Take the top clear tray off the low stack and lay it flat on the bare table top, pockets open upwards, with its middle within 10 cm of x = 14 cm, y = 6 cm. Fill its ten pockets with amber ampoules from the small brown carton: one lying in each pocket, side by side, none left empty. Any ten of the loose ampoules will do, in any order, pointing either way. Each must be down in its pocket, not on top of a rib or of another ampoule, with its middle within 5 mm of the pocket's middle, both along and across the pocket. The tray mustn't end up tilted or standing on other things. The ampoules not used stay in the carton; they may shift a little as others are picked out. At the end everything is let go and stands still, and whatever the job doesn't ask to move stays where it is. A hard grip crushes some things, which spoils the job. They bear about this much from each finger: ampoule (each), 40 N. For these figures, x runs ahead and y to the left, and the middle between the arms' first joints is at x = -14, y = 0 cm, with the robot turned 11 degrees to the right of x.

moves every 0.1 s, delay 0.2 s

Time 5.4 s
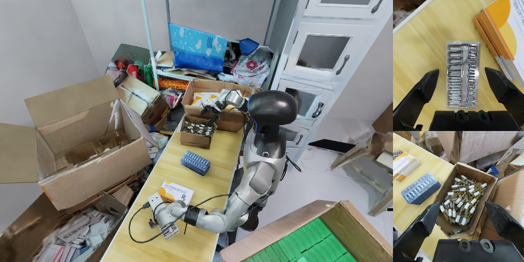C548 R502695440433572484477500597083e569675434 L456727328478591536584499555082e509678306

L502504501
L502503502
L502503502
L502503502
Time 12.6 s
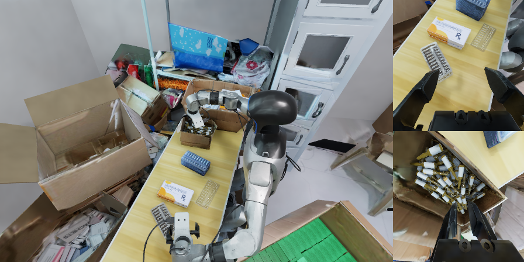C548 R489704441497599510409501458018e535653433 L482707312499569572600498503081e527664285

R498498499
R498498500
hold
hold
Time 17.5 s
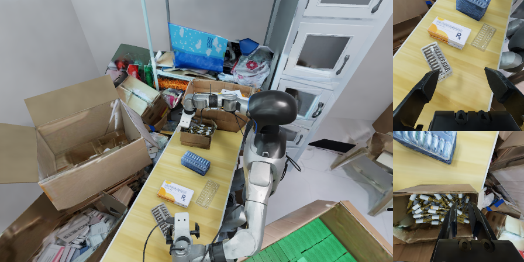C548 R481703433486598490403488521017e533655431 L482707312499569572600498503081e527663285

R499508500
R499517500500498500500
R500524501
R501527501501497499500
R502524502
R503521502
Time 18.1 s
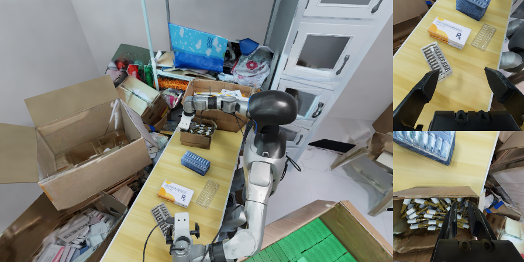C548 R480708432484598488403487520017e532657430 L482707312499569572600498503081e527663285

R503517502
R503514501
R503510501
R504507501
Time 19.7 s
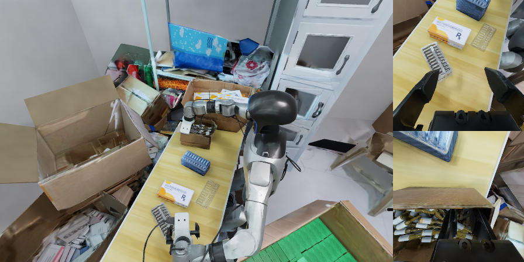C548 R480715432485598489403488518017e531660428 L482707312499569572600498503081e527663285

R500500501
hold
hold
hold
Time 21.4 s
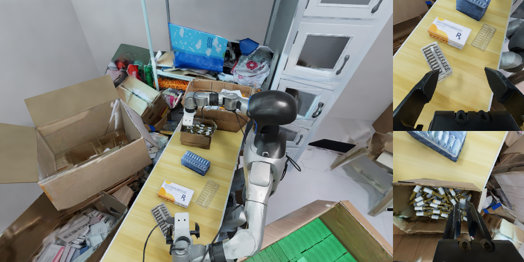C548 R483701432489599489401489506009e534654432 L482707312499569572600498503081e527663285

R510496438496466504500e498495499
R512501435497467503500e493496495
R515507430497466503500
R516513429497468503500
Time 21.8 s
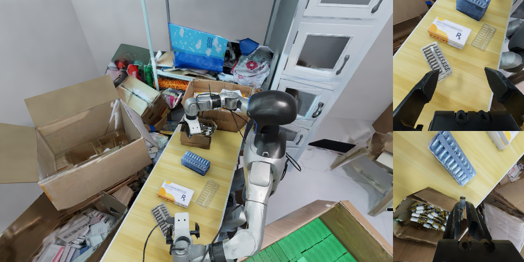C548 R486699413492598482407486467009e534653432 L482707312499569572600498503081e527663285

R515515429497469503500
R515518430498473503500
R515519432499477504500
R514518433499481504500
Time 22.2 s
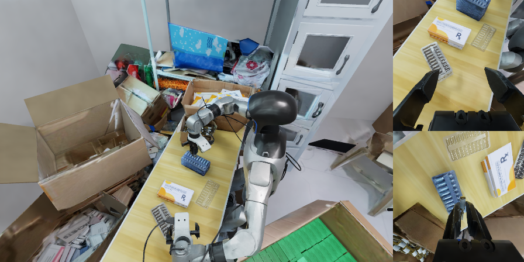C548 R493705387500597476427483434009e529657426 L482707312499569572600498503081e527663285

R513519434499484504500
R511518440499488503500
R509517446500492502500
R506517455500496502500
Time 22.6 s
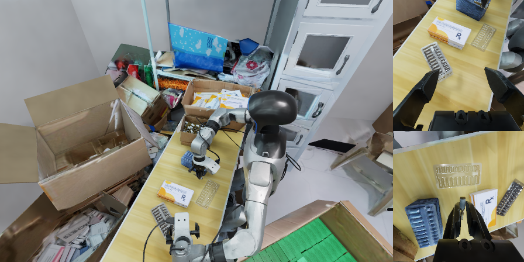C548 R499713362504597474447480418009e522663413 L482707312499569572600498503081e527663285

R505518461500498502500
R502520474
R500523483
R500519491
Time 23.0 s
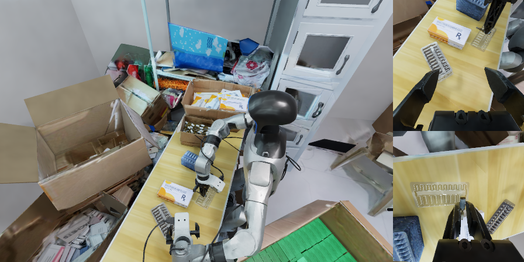C548 R502720346504597475453480414009e520666399 L482707312499569572600498503081e527663285

R500515495
R501507496
R501502496
R501498496
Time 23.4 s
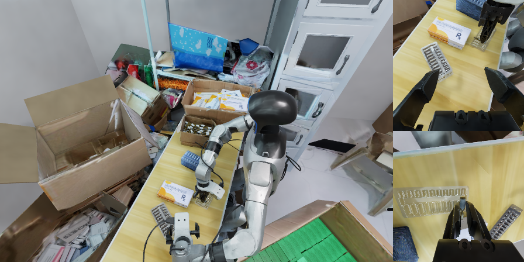C548 R502727344503597476452480415009e521669395 L482707312499569572600498503081e527663285

R502498495
R502498495
R502498495
R501498496
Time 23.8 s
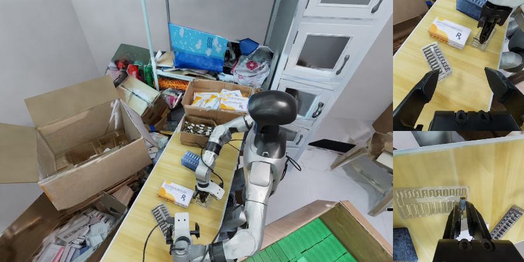C548 R502727344503597476452480414009e521669394 L482707312499569572600498503081e527663285

R501498497
R500498498
hold
hold
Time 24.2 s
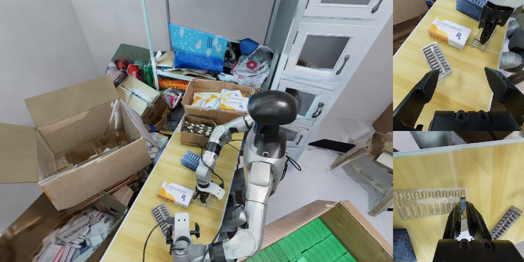C548 R502727343503597475452480414009e521669394 L482707312499569572600498503081e527663285

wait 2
R502504498
R503509497
R502511498
R500511501
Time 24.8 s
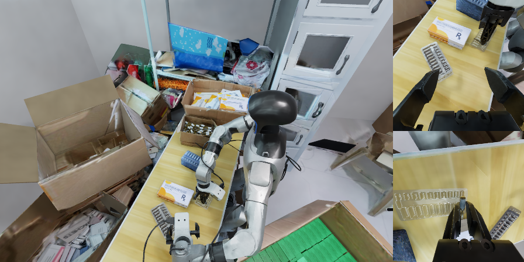C548 R503727342504597474452479415009e522670394 L482707312499569572600498503081e527663285

R500507502
R500504502
R500503502
R500502502
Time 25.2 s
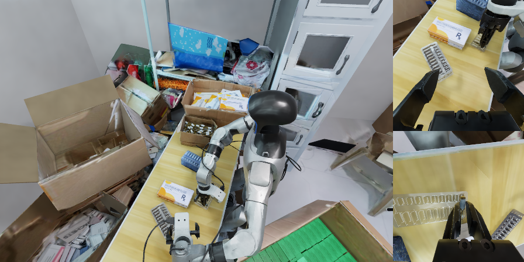C548 R503730341503597474452479415009e522671392 L482707312499569572600498503081e527663285

R500502502
R500502502
R500502502
hold
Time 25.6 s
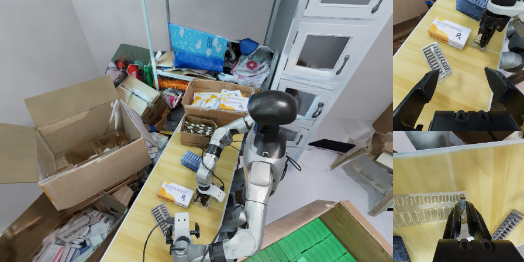C548 R503730341503597474452479415009e522671392 L482707312499569572600498503081e527663285

hold
hold
hold
R500500500500500500509
R500500500500500500509
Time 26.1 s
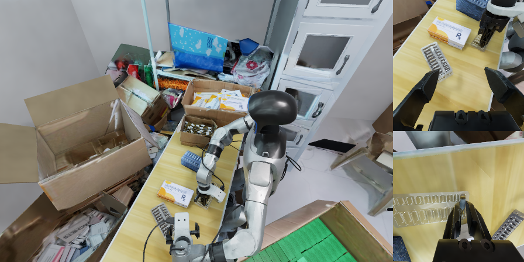C548 R503730342503597475452479415009e522671392 L482707312499569572600498503081e527663285

R500500500500500500506
hold
hold
hold
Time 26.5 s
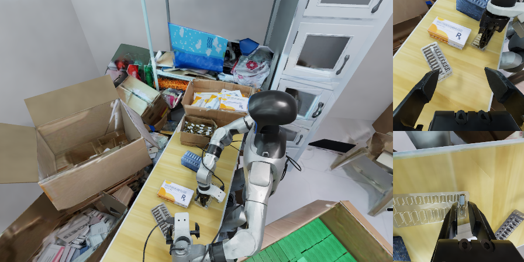C548 R503730342503597475452479415017e522671392 L482707312499569572600498503081e527663285

R500494501
R500488501
R500478507
R498470513
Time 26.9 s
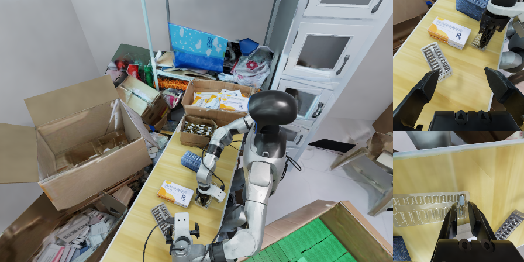C548 R504730342504597475453480414017e522670393 L482707312499569572600498503081e527663285

R500468529
R501469540
R501469553498500501500
R502468556
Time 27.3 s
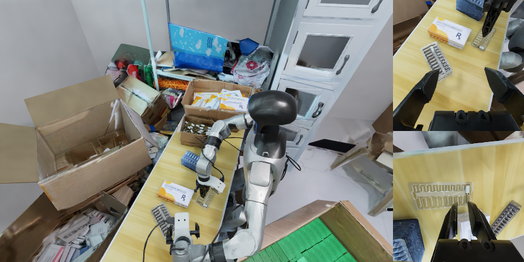C548 R502722351503597477452481414017e521667403 L482707312499569572600498503081e527663285

R503468559498499502500
R503468558498498503500
R502469558498498503500
R501470558498498503500
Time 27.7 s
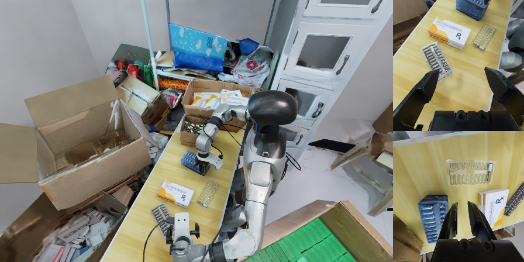C548 R502713375500598478450481416017e527660423 L482707312499569572600498503081e527663285

R500472560498499504500
R498474563498500505500
R497482563498501506500
R496489562499501506500
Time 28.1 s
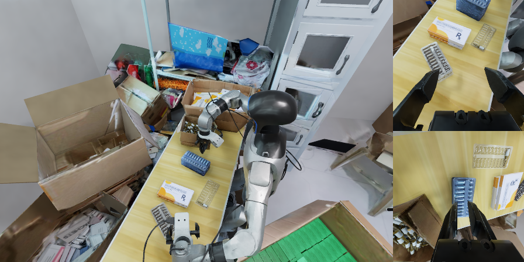C548 R503704399497598479450480416017e539652436 L482707312499569572600498503081e527663285

R496497556500502505500
R495501551500502505500
R496502540500501503500e499508499
R497502532e495508498
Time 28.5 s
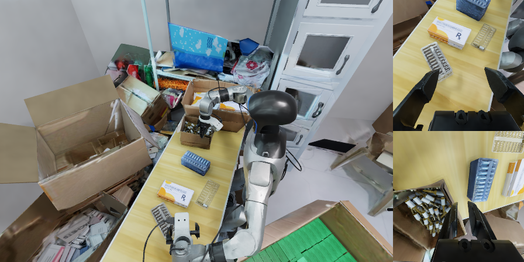C548 R502702420491597479450477416017e546649439 L482707312499569572600498503081e527663285

R497499517
R498497511
R497496503
R497496502
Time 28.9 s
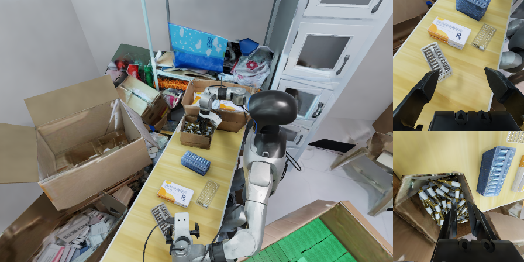C548 R502704429491597479450478416017e545651439 L482707312499569572600498503081e527663285

R497496501
R497496501
R497496501
R498497501
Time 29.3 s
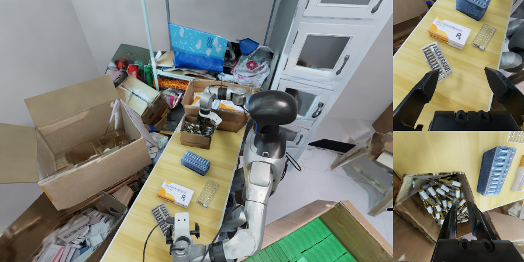C548 R502704430491597479450477416017e545651439 L482707312499569572600498503081e527663285

R499498500
hold
hold
hold
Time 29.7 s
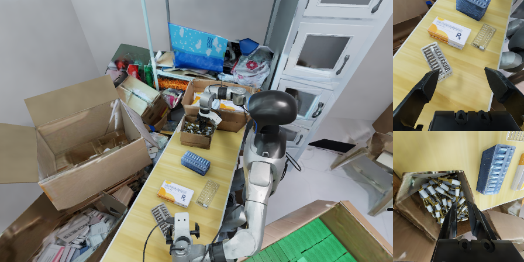C548 R502703430490597479450477417017e545651439 L482707312499569572600498503081e527663285

hold
R500509500
R501518500500501500500
R502524502
R501524502
R500521502
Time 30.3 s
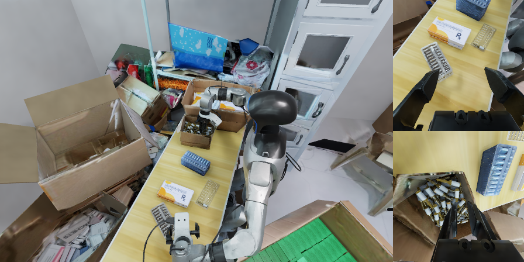C548 R502706429489597478450476417017e545653439 L482707312499569572600498503081e527663285

R501519502
R501515502
R501512501
R502508501
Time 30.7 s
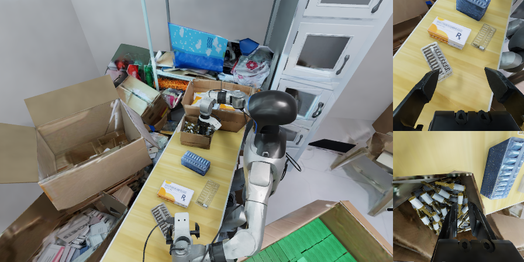C548 R502713429489597478450476417017e544656438 L482707312499569572600498503081e527663285

R502506501
R502504500
R502504500
R502503500
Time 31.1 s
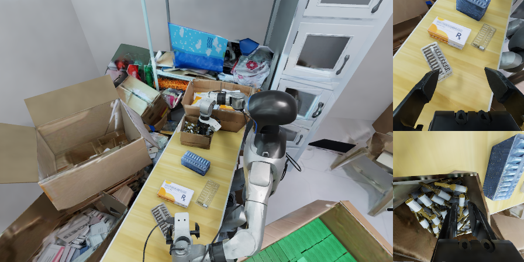C548 R502714430488597479449476417017e544657438 L482707312499569572600498503081e527663285

R502503499
R502503500
R501502500
hold
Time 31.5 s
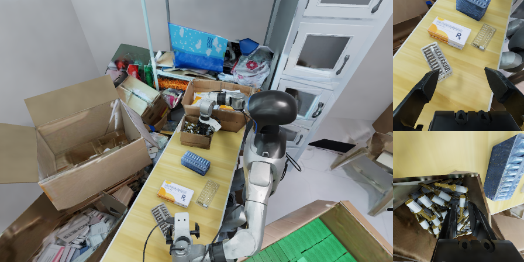C548 R502715430489597479449476417017e544657437 L482707312499569572600498503081e527663285

hold
hold
R500501499500500500490
R500500499500500500490
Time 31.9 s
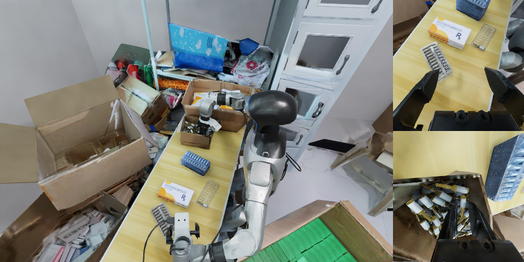C548 R502715430489597479449476417017e544658437 L482707312499569572600498503081e527663285

R500500500500500500495
hold
hold
hold
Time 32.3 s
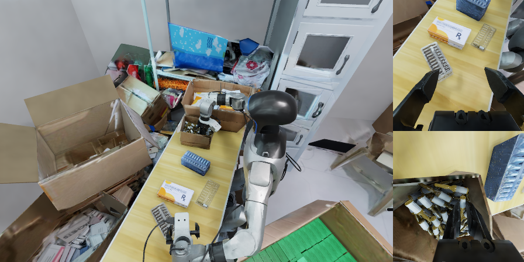C548 R502715430489597479449476417009e544658437 L482707312499569572600498503081e527663285

R500493501
R500486502
R499473502
R499463502
R501458487
